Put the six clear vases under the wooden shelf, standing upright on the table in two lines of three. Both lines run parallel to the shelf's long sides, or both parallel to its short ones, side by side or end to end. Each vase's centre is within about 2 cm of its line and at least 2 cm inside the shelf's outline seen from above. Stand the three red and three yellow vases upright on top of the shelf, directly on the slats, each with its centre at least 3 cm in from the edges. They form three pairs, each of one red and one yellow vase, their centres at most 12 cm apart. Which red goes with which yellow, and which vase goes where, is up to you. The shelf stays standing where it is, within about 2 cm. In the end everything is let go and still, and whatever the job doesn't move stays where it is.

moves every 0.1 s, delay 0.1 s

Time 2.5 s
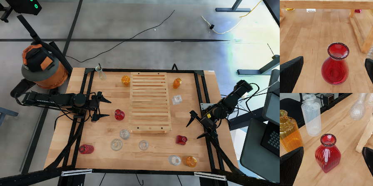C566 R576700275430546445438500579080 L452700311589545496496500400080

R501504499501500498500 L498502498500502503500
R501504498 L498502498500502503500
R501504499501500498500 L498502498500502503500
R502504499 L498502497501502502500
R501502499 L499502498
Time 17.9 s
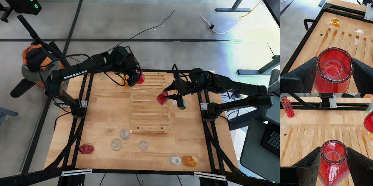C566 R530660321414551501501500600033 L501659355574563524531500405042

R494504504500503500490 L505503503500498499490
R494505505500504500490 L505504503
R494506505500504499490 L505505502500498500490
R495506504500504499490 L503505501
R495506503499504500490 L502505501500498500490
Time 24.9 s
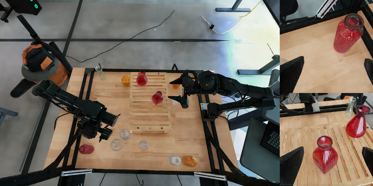C566 R538657325413547518520500598079 L433696267475577442408499539078

L479501495496511502500
L488501497498506501500
L495501499
hold
hold
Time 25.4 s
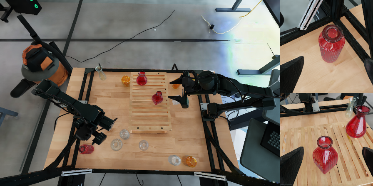C566 R538657325413547518520500598079 L424696264463573443417500555078

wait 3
R503507507500504498500
R512526526498512495500
R526551548495522491500
R543570563493532489500
R558579564491537488500
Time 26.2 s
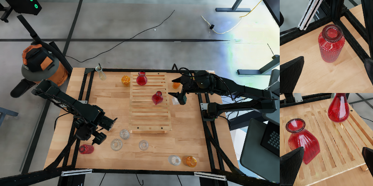C566 R546671338423555533540501592079 L424696265463573443417500555078

R568579556491538488500
R570573542491535489500
R561558526493528492500
R540536513496518495500
R516514505499507498500
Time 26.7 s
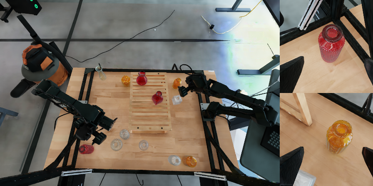C566 R577705359462572558584500555079 L424696265463573443416500555078

R503502501
hold
hold
hold
R498503503 L498503496499500500494
R496507506 L496508493500500500494
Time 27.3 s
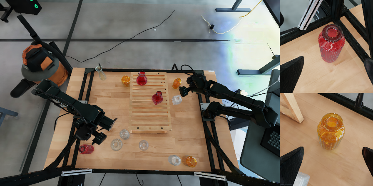C566 R579707360465573559586499551079 L424696264463573443416500555078

R495509508 L496510492
R495508509 L496510492
R496509509 L496510492
R496509508 L495511492
R495509508 L495511492
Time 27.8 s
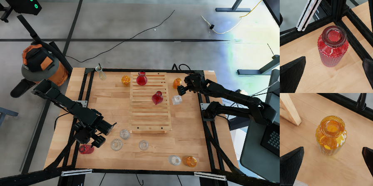C566 R577710363465573559586499551079 L422701261463573443416500555074

R495509508 L495511492
R495509508 L495511492
R495509508 L495510492499500500500
R495509509 L495510492
R496509508 L495511493
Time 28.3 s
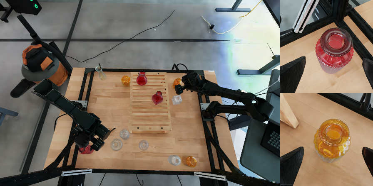C566 R575715368465573559586499551079 L419707257463573443416501555074

R497505505 L497507495
R497504504 L497506496
R497505505 L497507495
R497505506 L497508495
R497505505 L498506496
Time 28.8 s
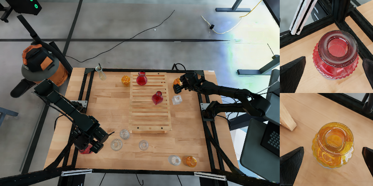C566 R573718370465573559586499551079 L417710254463573442416501555074

R497505504 L497506496
R497504504 L497506496
R498504504 L497505497
R498503504 L498504497
R499501503500500501464 L499504498500500501466
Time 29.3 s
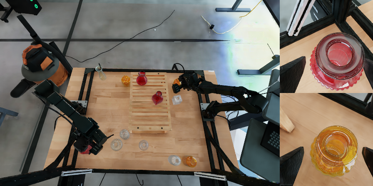C566 R572721372465573559586499551079 L416713252463573442416501555074

R499500501500500501465 L499502499500500501466
R499500500500500500477 L500500500500500500477
R499501499500500500487 L500500500500500500486
R500500500500500500487 L500500500500500500486
R500500500500500500487 L500500500500500500486
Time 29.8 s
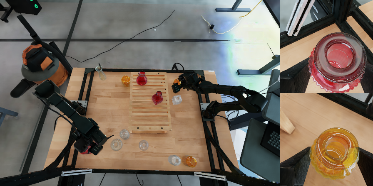C566 R572721373465573559586500552058 L416713252463573442416500554054

R500497500 L500497500
R500493500 L500494500
R500488500500497500490 L502488501500496500490
R499484500500495500490 L504484501500491500490
R500489500500496500490 L502489500500493500490
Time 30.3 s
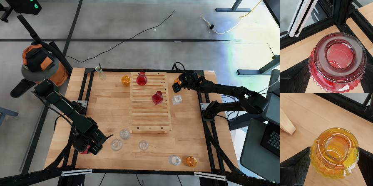C566 R572718373464573558585500553058 L416710252465573441414500552054

R499496499 L501497500
hold
hold
hold
hold
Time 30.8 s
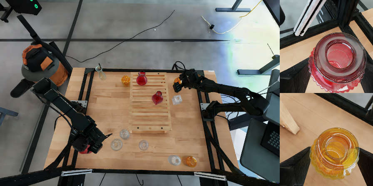C566 R572716372462573557583500556058 L417709252468573440412500548054

R499493500500498500490 L502495501500497500490
R498486498501496500490 L506490502500493501490
R496477496501493500490 L512483504500488500490
R496474493500492500490 L517478506499486500490
R493468491500491500490 L524474510500484500490
R492466489500491500490 L529471512500483500490
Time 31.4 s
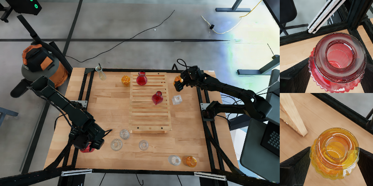C566 R570707371457573553578500563058 L422702254478573436405500532054

R489463488500491500490 L532470513500483500490
R489462488500491500490 L534469514499483500490
R487462487500491500490 L535469515499482500490
R485463487500490500490 L534470515500482500490
R482464488500490500490 L534471515500482500490
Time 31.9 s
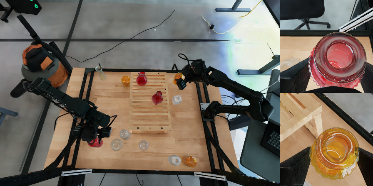C566 R564689365449573546567500574058 L439687261499573432400500502054

R480466489500490500490 L534472515500482500490
R479471491500491500490 L531475514500484500490
R479477492500491500490 L528478513500486500490
R481484494500492500490 L522484510500489500490
R483487495500494500490 L518488509500491499490
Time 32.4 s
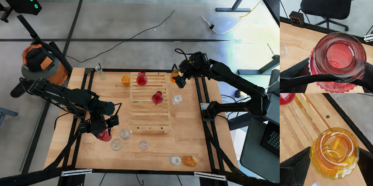C566 R554674361442573537554500584058 L454675267517573434403500475054

R488493497500496499490 L514491507500493500490
R491495498 L512492506499493500490
R493496498500498500490 L511492505499494500490
R493496499500497500490 L512492505500494500490
R493497498500497500490 L512493506500494499490
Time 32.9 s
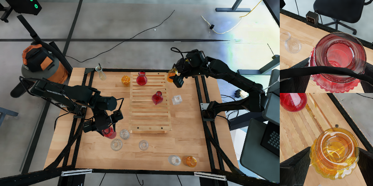C566 R549671359440573534549500587058 L461671271525573437407500463054

R492497498500497500490 L512493506500494499490
R492497499 L512493506500494500490
R492497499500498500490 L513493506500494500490
R492498498500497500490 L513494506500494500490
R492498499 L513494506500493500490
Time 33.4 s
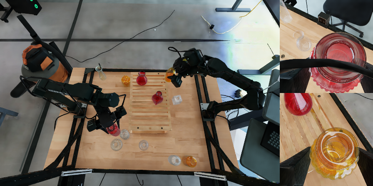C566 R545669359439573531546500589058 L467668274532573440411500454054

R492498499500498500490 L512494506500493500490
R492498499500498500490 L512494506499494499490
R492498498500497500490 L512494506499494499490
R492498499 L513494506500494500490
R492499499500497500490 L513495506500493500490
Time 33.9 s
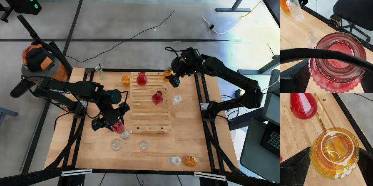C566 R541669358438573529542500591058 L473666277538573444417500444054

R492499499 L513495506500494500490
R492499499500497500490 L513496507500494500490
R492499499500497501490 L513495507500493499490
R492500499500497500490 L513496507500493499490
R492500499500497500490 L513495506499493500490
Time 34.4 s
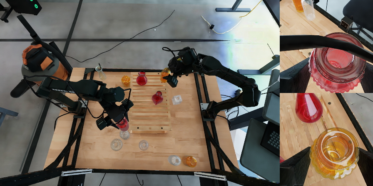C566 R537668358437573526538500592058 L480664280544574449424500435054

R492500499500497500490 L513496506499493500490
R491501499500497500490 L513497506500493500490
R491501499500497500490 L513496507500493499490
R492501499500497500490 L513496507500493499490
R492501499500496500490 L514497506500493499490
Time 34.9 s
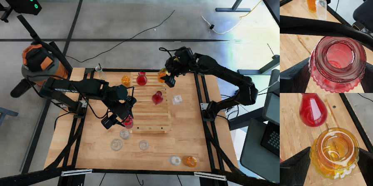C566 R533669358436573523534500594058 L486663283550573454432501426054

R492502499500496500490 L514497506500493500490
R492503499500496500490 L513498507500492500490
R492503499501496500490 L513497507499492499490
R493504500501495500490 L513499507499491500490
R493504499500495500490 L514499507500491500490
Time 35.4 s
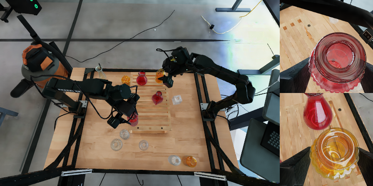C566 R530670357434573519529500596058 L492662286555573461442501419054

R494505499500495500490 L514500507500490500490
R495506500500495500490 L513500506500490499490
R497504500500497500490 L508500503499493499490
R498504500500497500490 L507501503499493499490
R498505500500497500490 L508502504500491500490
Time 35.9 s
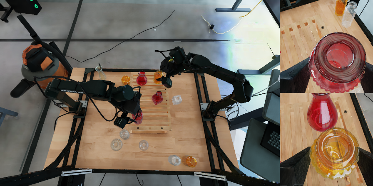C566 R527672357433573514520499598058 L498663289561573470455501411054

R498506499 L508502504500491500490
R498505500 L507503502500491500490
R498505500 L506504501499490500490
R498504500 L506505502500490500490
R499503500 L504504502500491500490
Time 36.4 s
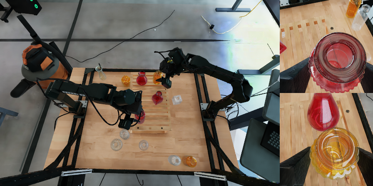C566 R526675357432573513518500598058 L502665291565573481471501404054

R500503500 L503504501500495499490
R500504500 L502504500
R499503500 L502504500499498500490
R499503500 L502503500
R500502500 L502502499
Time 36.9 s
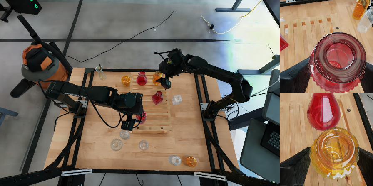C566 R526676357432572513518500598058 L503668291567573485478501403054

R500503500 L501503500500499500490
R500502500 L501502500
R500502499 L501501500
R500502499 L501502500
R499503499 L500503499
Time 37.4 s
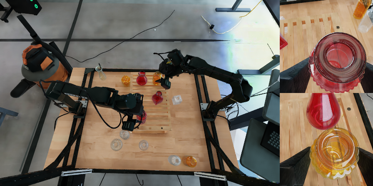C566 R526677357432573512518500598058 L503669291566573486479500402054

R499502500 L500504500
L501503500
R500502500 L500502500
R500502500 L500502500
R501502500 L500502500
